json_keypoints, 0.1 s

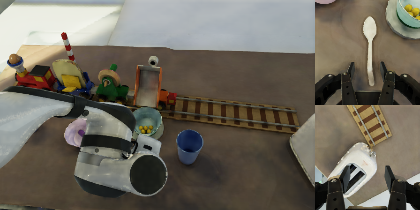R 485 -417 340, 0 0 -100, 83 -56 0, 56. L 294 130 20, 39 25 -88, 53 -85 0, 55. Camera 9 2 705, 63 8 -77, 9 -100 -3
{"right": {"points": [484.8, -417.0, 459.7, 453.6, -395.9, 339.6, 516.4, -438.2, 339.8]}, "left": {"points": [246.9, 99.8, 126.4, 314.1, 98.3, 20.2, 274.3, 161.6, 20.4]}}

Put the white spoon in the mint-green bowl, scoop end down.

{"right": {"points": [484.7, -416.9, 459.7, 453.3, -395.9, 339.7, 516.3, -438.1, 339.8]}, "left": {"points": [251.0, 96.9, 121.7, 318.3, 95.8, 15.7, 278.8, 158.5, 15.9]}}
